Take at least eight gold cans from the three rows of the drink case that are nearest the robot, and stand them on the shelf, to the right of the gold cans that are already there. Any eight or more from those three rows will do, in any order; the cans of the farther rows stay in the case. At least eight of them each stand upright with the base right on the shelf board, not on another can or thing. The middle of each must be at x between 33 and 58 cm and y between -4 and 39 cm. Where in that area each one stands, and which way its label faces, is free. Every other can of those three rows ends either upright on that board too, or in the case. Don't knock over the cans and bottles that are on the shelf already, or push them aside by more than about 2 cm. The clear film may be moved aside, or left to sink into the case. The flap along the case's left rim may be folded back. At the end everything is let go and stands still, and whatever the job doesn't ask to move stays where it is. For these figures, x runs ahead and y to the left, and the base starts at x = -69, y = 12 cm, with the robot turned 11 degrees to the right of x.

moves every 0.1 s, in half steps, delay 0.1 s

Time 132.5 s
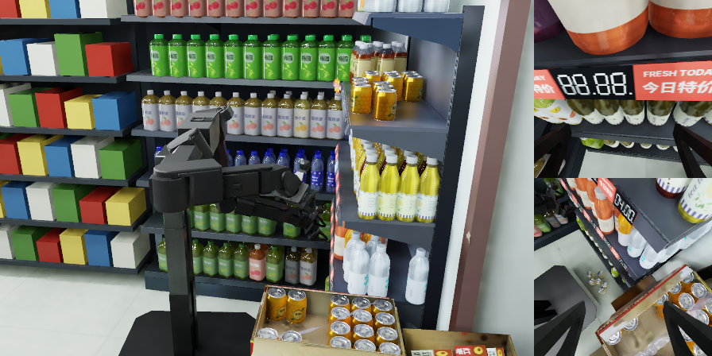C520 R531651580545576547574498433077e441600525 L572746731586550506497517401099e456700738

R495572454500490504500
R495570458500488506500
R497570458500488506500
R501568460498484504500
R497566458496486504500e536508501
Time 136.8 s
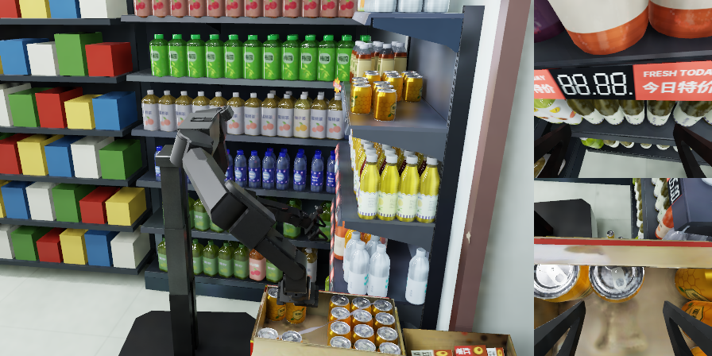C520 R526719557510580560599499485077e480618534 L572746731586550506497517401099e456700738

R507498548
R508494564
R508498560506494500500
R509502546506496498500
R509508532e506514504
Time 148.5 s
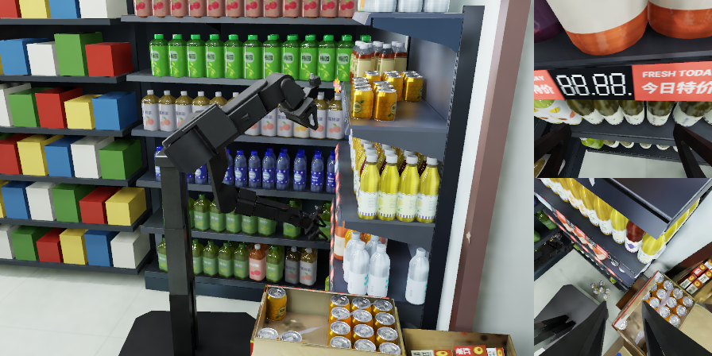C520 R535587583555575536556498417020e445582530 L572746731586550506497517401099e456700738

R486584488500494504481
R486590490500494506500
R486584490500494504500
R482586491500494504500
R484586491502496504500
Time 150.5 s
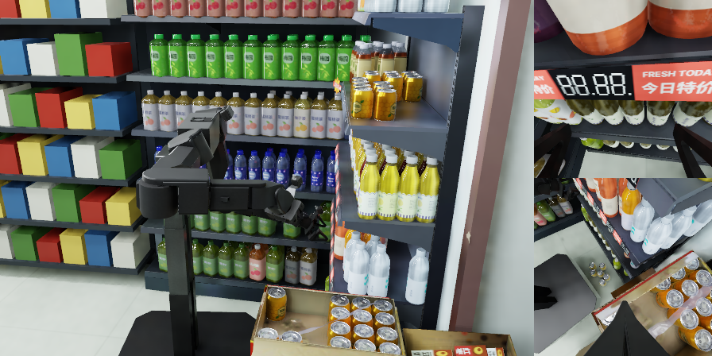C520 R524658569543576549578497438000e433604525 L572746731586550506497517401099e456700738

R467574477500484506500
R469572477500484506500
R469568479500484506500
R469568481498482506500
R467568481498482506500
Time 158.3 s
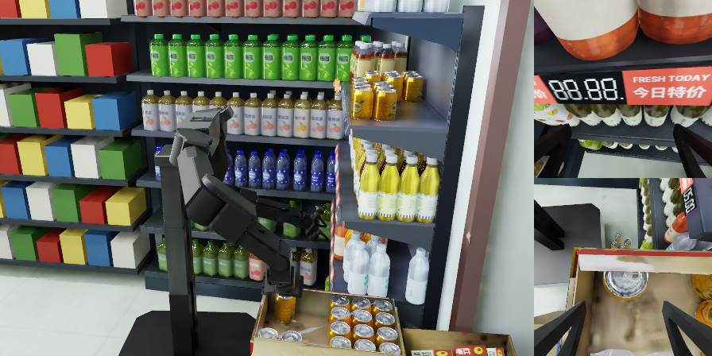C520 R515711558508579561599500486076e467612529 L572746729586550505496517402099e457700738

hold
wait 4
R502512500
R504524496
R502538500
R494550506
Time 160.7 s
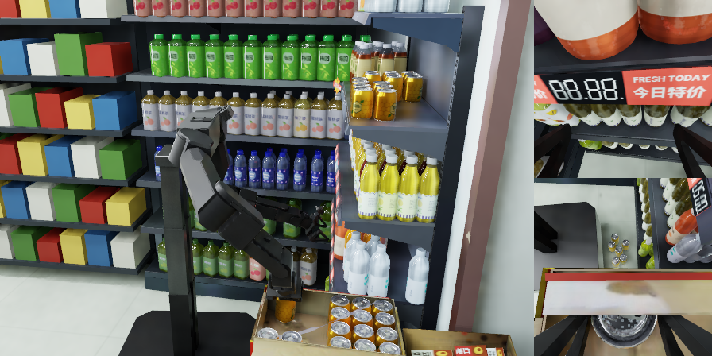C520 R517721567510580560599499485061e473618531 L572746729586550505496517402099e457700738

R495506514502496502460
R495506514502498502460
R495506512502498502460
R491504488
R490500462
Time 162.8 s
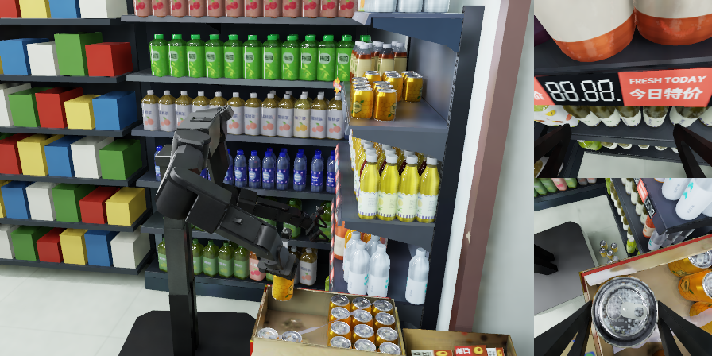C520 R515693557525579556590502456061e448605525 L573746729586550505496517402099e457700738

R500496494
R500498494
R500498496
hold
hold
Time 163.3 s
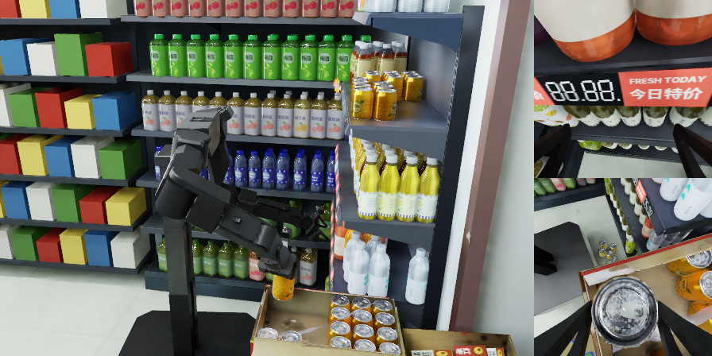C520 R515693557526579555590501456061e446604525 L573746729586550505496517402099e457700738

R512452507498512498490
R525408515498522498490
R535372526504524492490
R533378529502524496490
R527382531502522496490
R525380529502522494490
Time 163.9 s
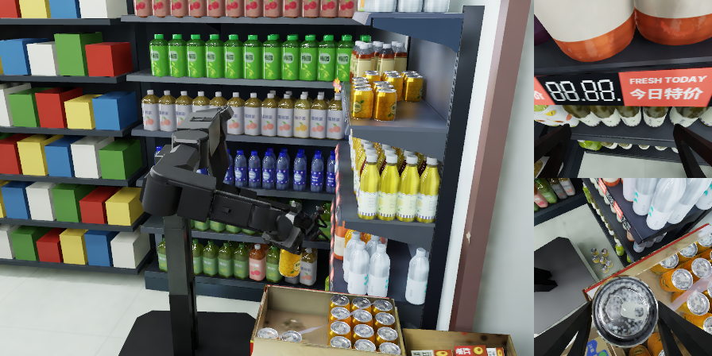C520 R522667560537581546576502436061e436602525 L573746729586550505496517402099e457700738

R523380527502522496490
R521378527502520496490
R521378525500516494490
R519376523500514494490
R519376521500508496490
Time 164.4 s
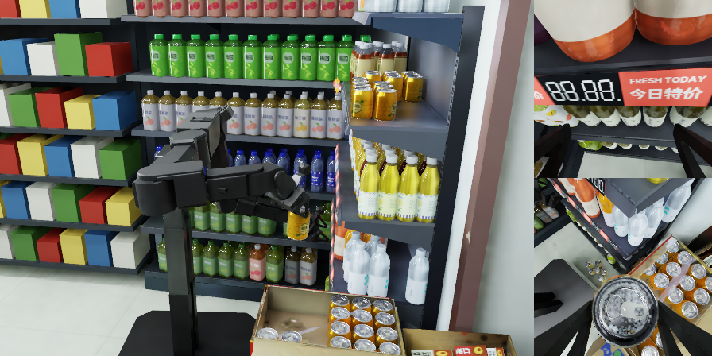C520 R526638562546581537560502420061e430602525 L573746729586550505496517402099e457700738

R519374523500502494490
R523374523
R519374517502500496490
R520374507502504496490
R522372503502504494490
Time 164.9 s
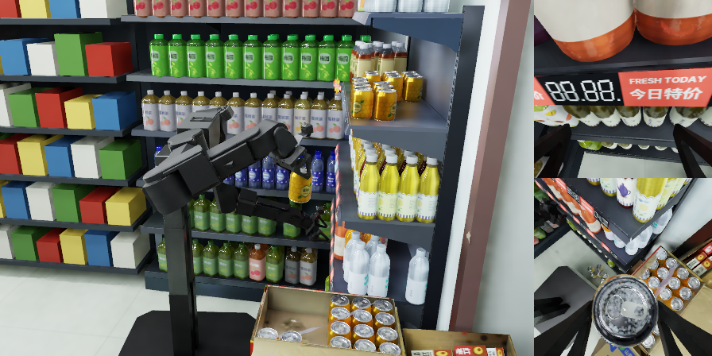C520 R528610565548581534558501418061e435599525 L573746729586550505496517402099e457700738

R520374505502504496490
R518374505504504496490
R518376501
R518382493500508502490
R524384495498512502490
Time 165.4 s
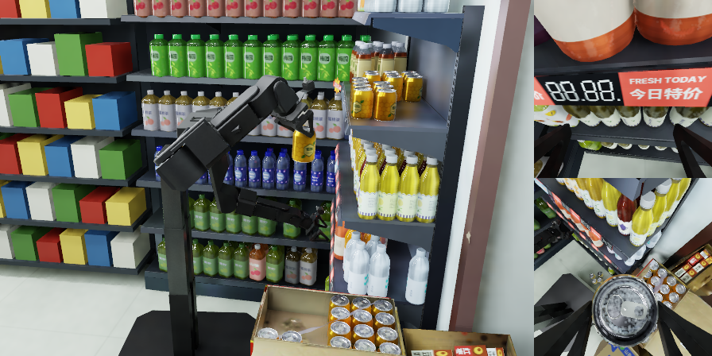C520 R529580567550579535557501418061e441584529 L573746729586550505496517402099e457700738

R528386501498510502490
R551404518500508502490
R573418527500510500490
R580456536e574448541
R580486536e575472531
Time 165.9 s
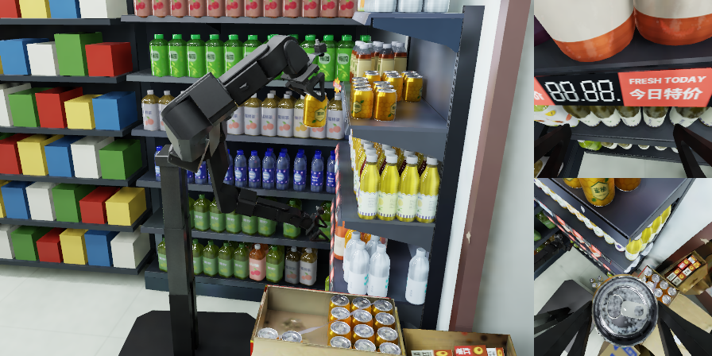C520 R540559573552579532553500415061e447562540 L573746728586550505496517402099e457700738

R574500535
R572500537
R574500541
R572504541
R574508539
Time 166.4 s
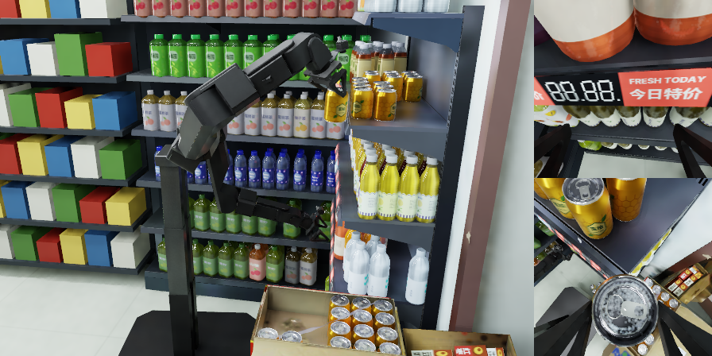C520 R555560582552579533553501415061e461557547 L573746728586550505496517402099e457700738

R574506539e570490537
R570504537e568494537
R547502526
R539502520
R539498518
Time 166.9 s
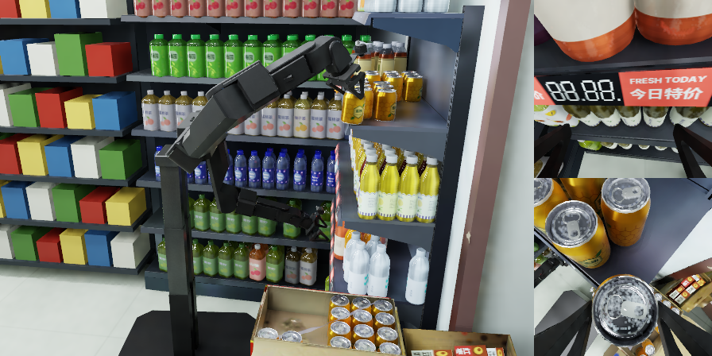C520 R567562589552579532552501415061e473555554 L573746729586550505496517402099e457700738

R541502524
R537508522
R531504517
R525500511
R518502509
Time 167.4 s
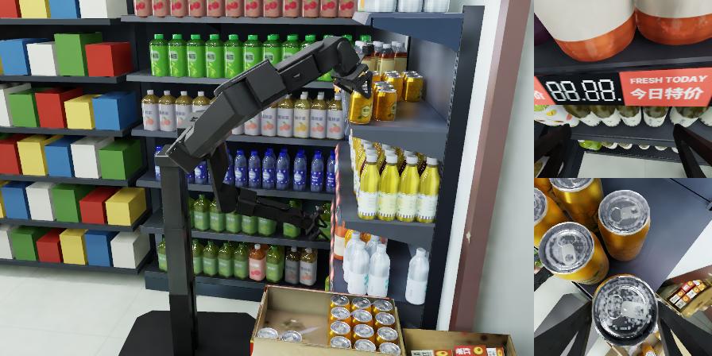C520 R573563592551580532552501415061e477554557 L573746729586550505496517402099e457700738

R517508511e520510503
R517514511e520512501
R517520513
R512520509
R510512508498500502525
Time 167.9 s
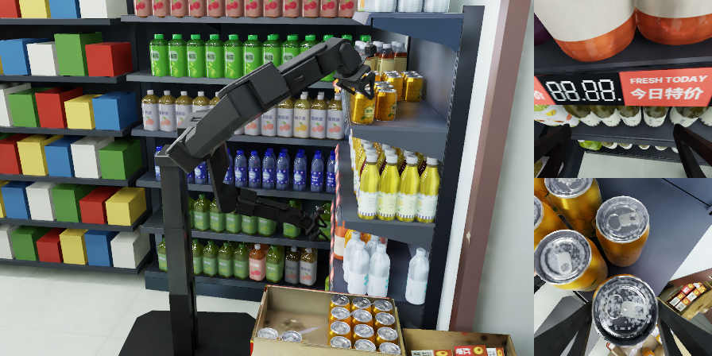C520 R575564593552579533552501415061e479555557 L573746729586550505496517402099e457700738

R506512508498498502525
R506510506498500502523
R506510506498500502505
R506512506
R506514506
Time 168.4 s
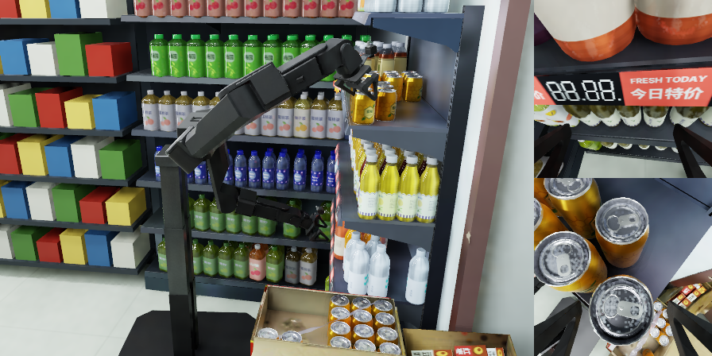C520 R575564593553578533552500415084e479555557 L573746729586550505496517402099e457700738

R504510506
R504508506
R504508506
R504506504
hold
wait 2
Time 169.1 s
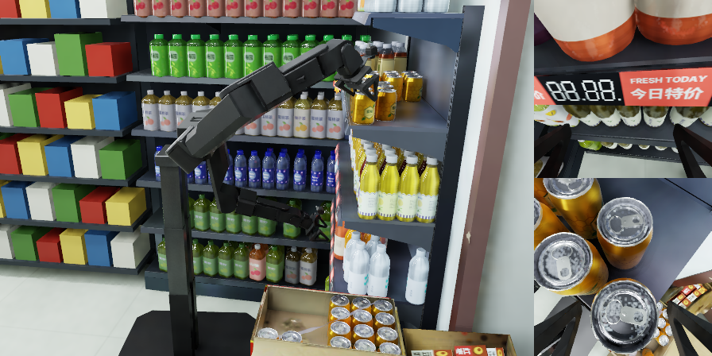C520 R576565595552579532553500415084e479555557 L573746729586550505496517402099e457700738

R475498483
R448496466
R436492459
R432482449
R430490455
R434496461
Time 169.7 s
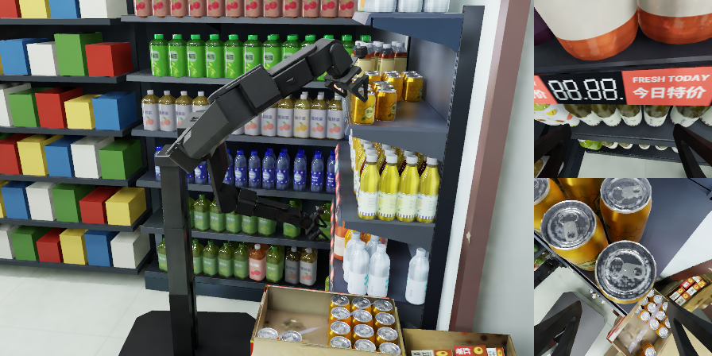C520 R564564588551579532553500415084e471558550 L572746729586550505496517402099e457700738

R432496457
R432498455
R434496459
R434496457
R434498461
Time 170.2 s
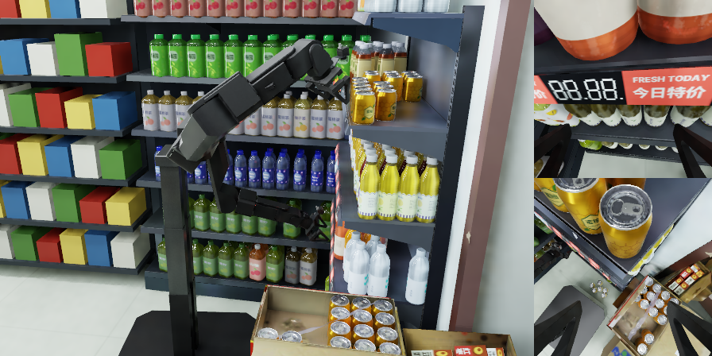C520 R550564579551580532553500415084e459563542 L572746729586550505496517402099e457700738

R436498461e439520475
R457498474e455510486
R463498480
R465500481
R465498479
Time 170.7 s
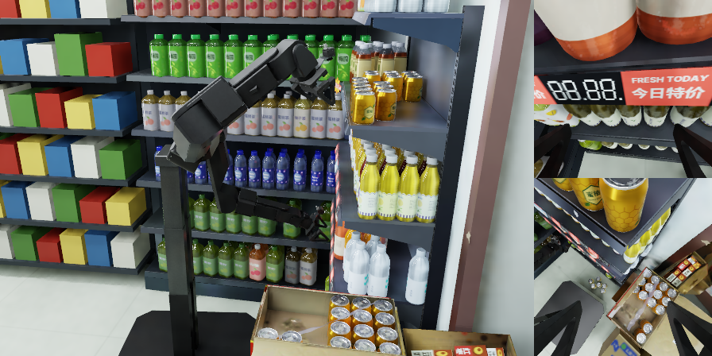C520 R541564573551580531552499415084e450565538 L572746729586550505496517402099e457700738

R469498481
R473500485
R475500487
R477500487
R478500489
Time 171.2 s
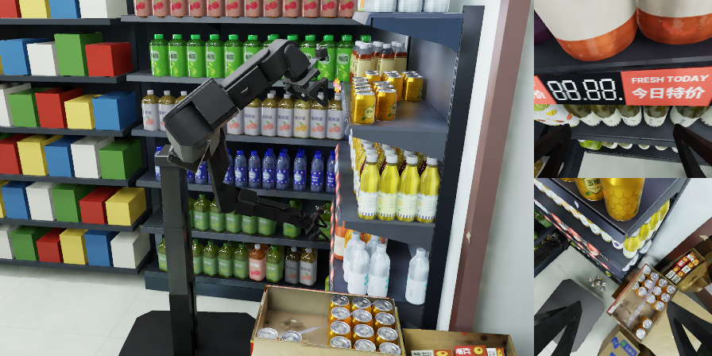C520 R536564569552580531552499415084e445566537 L572746729586550505496517402099e457700738

R478500489
R481500489
R486500493
R490502496
R490500496
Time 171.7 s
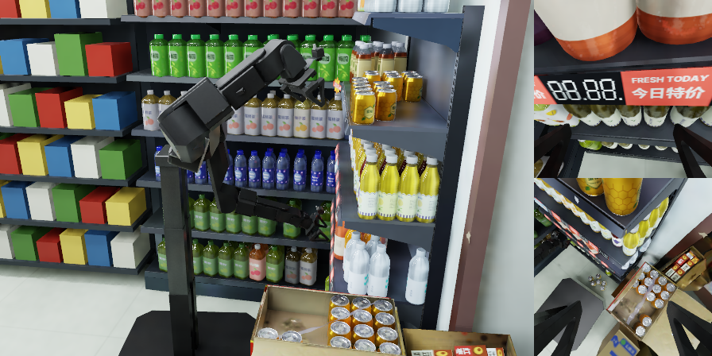C520 R534564568552580531552499415084e443566537 L572746729586550505496517402099e457700738

R492500496
R492498496
R494500498
R496500500
hold
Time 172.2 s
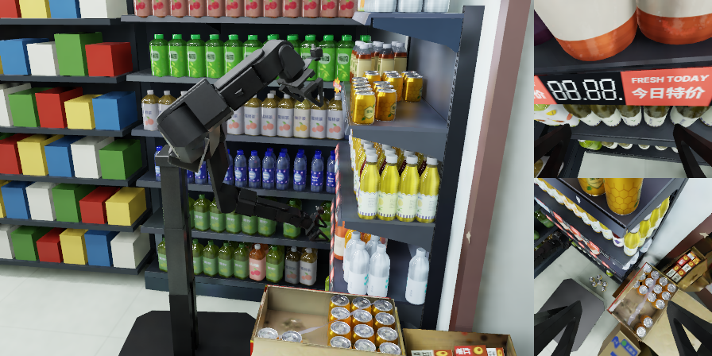C520 R533564568552579532552500415084e442567537 L572746729586550505496517402099e457700738

hold
hold
hold
hold
hold
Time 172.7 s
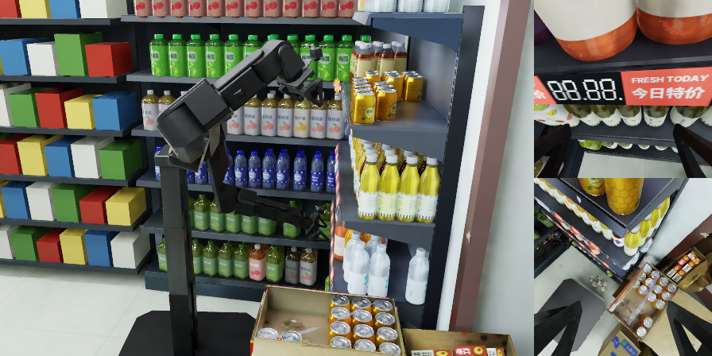C520 R533564568552579532552500415084e442567537 L572746729586550505496517402099e457700738

hold
hold
hold
hold
hold
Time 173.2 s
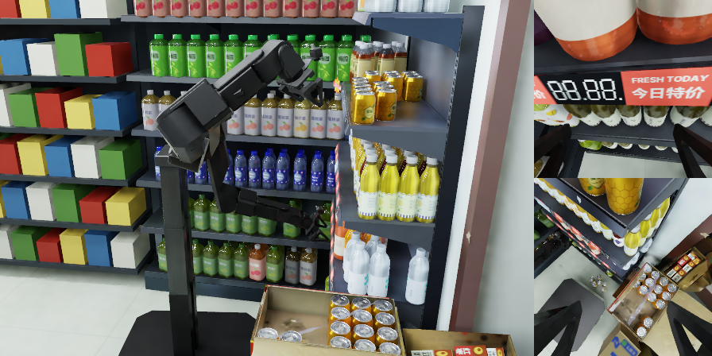C520 R533564568552579532552500415084e442567537 L572746729586550505496517402099e457700738

hold
hold
hold
hold
hold
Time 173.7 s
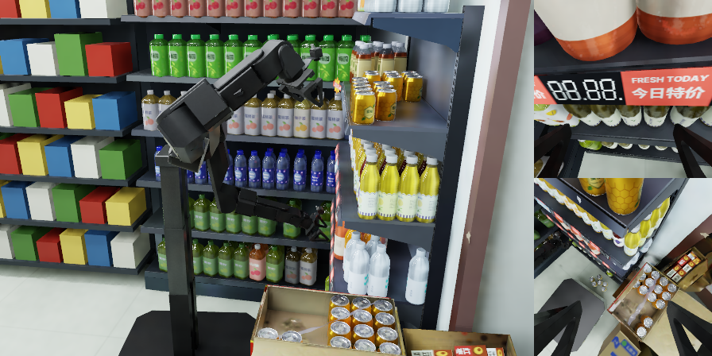C520 R533564568552579532552500415084e442567537 L572746729586550505496517402099e457700738

done
